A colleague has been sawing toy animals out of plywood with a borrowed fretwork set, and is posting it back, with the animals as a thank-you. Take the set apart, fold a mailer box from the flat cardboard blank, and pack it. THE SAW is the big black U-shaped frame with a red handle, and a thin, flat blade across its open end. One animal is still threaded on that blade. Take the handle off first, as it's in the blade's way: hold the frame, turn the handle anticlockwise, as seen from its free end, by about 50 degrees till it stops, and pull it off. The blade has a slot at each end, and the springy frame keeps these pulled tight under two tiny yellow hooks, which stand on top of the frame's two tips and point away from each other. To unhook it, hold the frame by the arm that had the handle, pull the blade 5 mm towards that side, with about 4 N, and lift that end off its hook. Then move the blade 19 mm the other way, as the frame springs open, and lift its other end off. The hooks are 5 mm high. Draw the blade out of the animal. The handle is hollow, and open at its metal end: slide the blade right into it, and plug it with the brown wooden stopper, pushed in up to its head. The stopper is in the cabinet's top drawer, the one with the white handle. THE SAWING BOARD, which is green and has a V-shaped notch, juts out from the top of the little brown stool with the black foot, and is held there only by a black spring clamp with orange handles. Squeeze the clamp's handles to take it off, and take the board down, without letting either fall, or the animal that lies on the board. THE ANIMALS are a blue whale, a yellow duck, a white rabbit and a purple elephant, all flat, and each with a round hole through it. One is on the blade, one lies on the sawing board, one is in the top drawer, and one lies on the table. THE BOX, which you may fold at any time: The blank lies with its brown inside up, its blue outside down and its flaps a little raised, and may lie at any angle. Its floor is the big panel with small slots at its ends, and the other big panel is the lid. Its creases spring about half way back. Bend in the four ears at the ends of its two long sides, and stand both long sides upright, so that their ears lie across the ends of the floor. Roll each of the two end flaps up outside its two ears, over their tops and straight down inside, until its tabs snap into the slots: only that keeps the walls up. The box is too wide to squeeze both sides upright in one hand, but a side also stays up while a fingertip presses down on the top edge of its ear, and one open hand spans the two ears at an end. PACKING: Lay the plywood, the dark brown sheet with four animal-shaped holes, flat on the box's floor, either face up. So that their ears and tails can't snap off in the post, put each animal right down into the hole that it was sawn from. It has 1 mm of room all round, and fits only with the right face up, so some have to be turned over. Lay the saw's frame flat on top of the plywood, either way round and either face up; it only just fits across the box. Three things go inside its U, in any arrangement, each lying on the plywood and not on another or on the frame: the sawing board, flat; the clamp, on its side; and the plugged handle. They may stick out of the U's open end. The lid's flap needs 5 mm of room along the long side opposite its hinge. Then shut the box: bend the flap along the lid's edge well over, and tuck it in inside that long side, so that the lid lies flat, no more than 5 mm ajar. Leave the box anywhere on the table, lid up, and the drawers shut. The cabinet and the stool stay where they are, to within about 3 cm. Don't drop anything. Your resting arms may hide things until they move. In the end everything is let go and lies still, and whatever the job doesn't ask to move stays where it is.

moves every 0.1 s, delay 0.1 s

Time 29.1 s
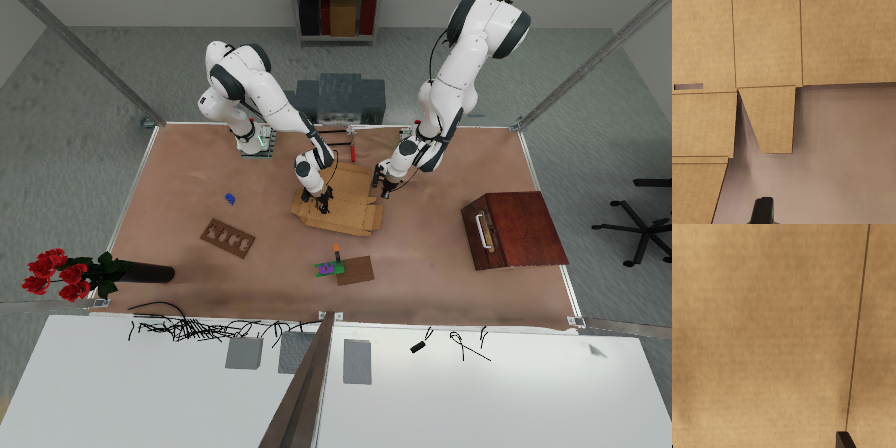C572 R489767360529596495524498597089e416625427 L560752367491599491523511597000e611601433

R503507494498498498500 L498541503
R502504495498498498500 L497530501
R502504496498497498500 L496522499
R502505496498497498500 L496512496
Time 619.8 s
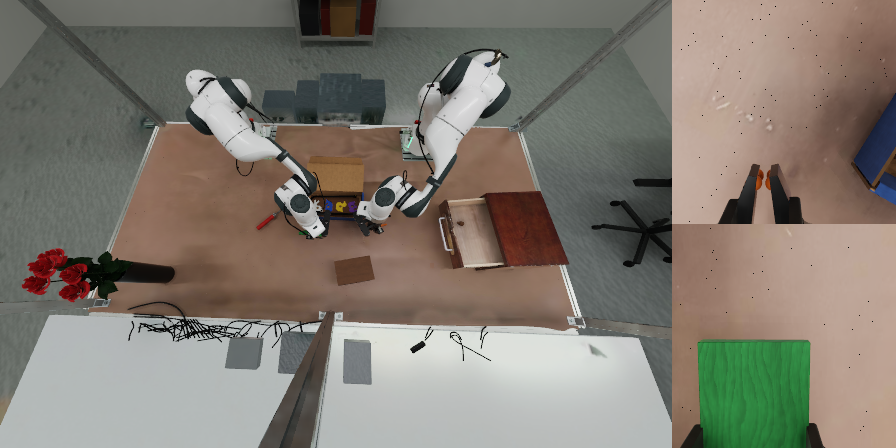C572 R467749320501600501490501401058e393634400 L541748323500600501453499588029e609621400

R500483545 L499500498
R501489545499498501490
R502491545499498501490
R502492537
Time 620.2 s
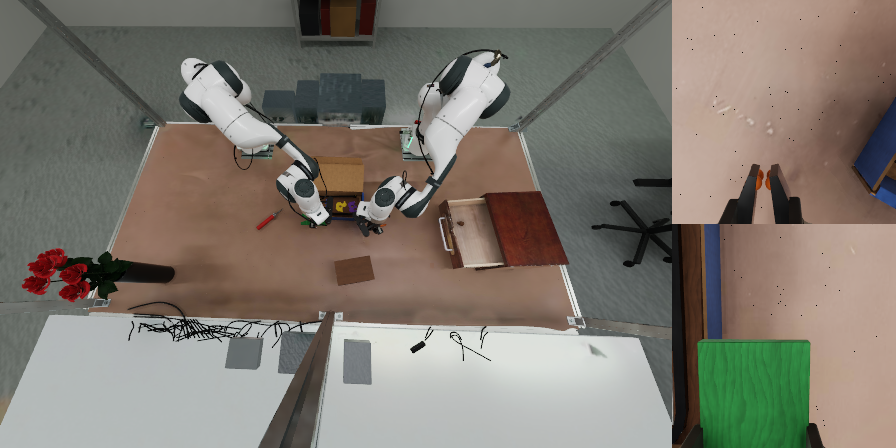C572 R470744333499600502495502400058e392625406 L541747322499600500453499588029e608622400

R504491540498499500490
R505489543498499499490
R503489537
R502488539498499499490
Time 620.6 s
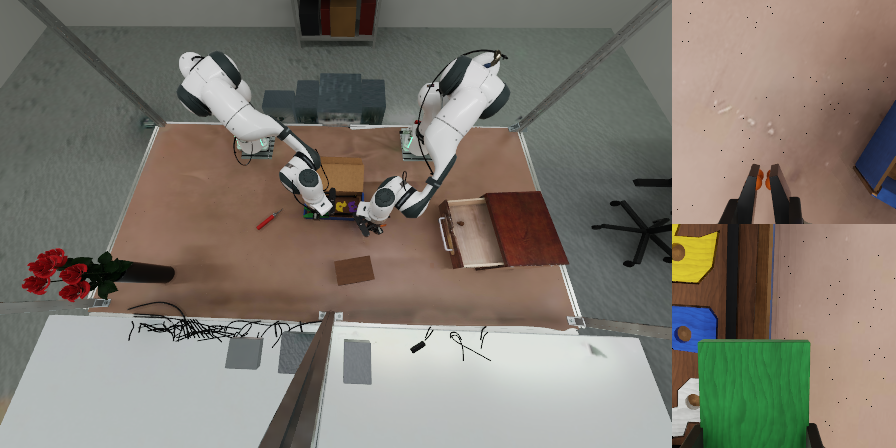C572 R473743342499600503498503400058e392622409 L541748322500600500453499588029e608622400

R502488537
R502489536497499500490
R500491527
R499491524
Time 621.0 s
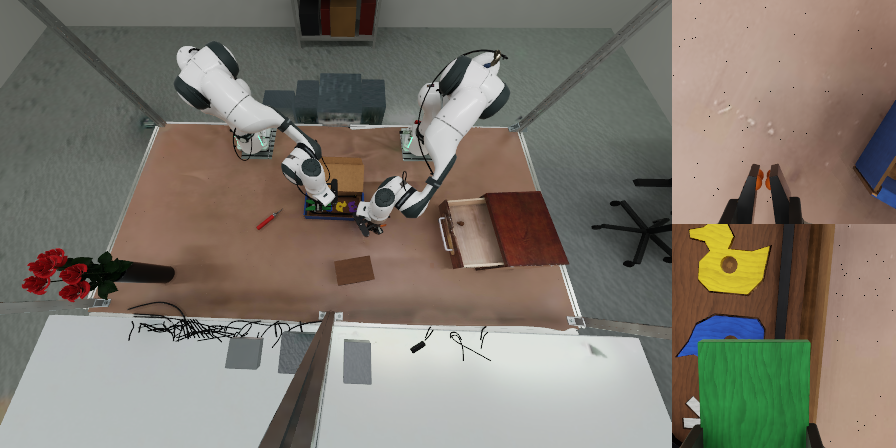C572 R476741353499600503502503400058e392618414 L541748322500600500453499588029e608622400

R498492521
R498492519498501499490
R499493518
R499493517
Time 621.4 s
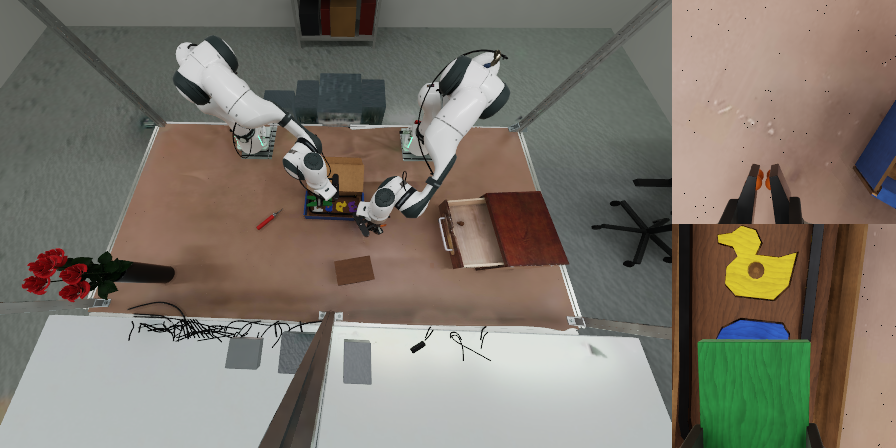C572 R477740357499600503503503400058e392616416 L541748322500600500453499588029e608622400

R499493516
R499493516497501499490
R499492516497501499490
R498492514497501500490
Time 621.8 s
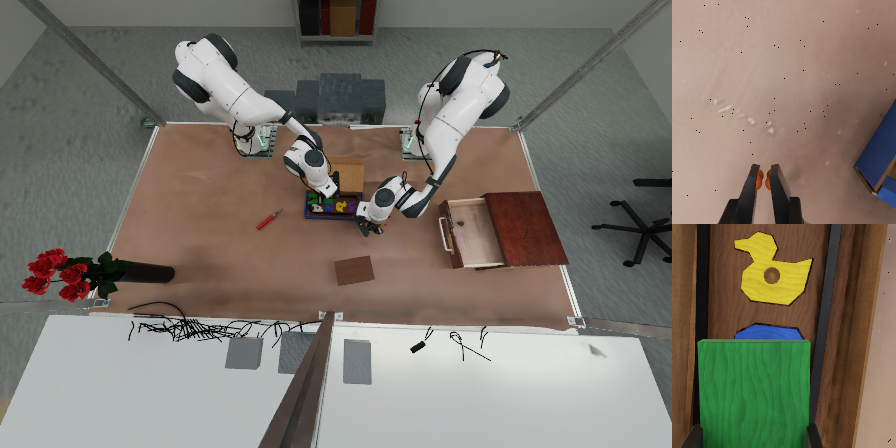C572 R477740360499600503504503400058e392615417 L541748322500600501453499588029e608622400

R497493511497501500490
R496493508497502500490
R495494506498502499490
R495495505498502499490
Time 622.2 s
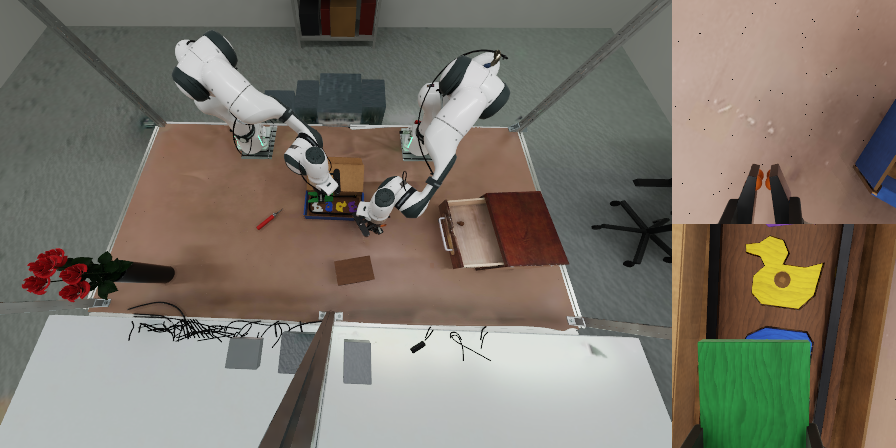C572 R478740361499600502505503400058e392614418 L541748322500600501453499588029e608622400

R495495505498502499490
R495495504498502500490
R496495503
R497497501
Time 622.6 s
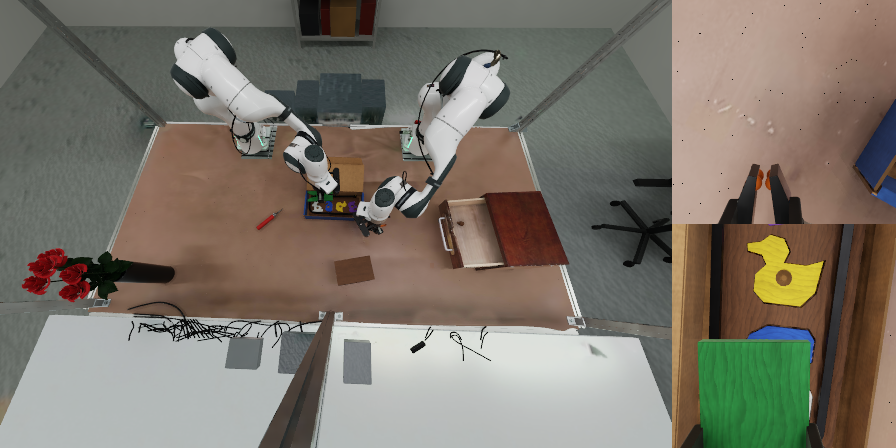C572 R477739362499600501503501400058e392613419 L541748322500600501453499588029e608622400

hold
hold
R501502498
R502502499
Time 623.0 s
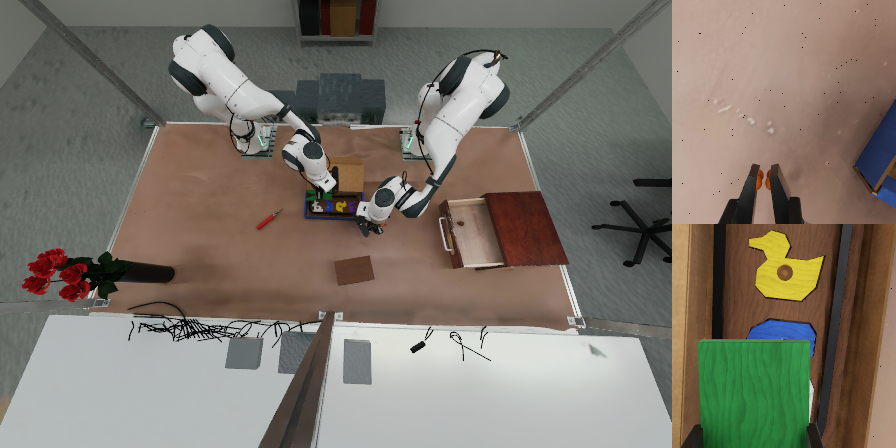C572 R476738363499600501502501400058e391612420 L541748322500600501453499588029e608622400

R503502499
R503502499
R502502499
R502502498
R502502498
R502502498
R502502498
R502502498
R502502498
R502502498
R502502498
R502501499
hold
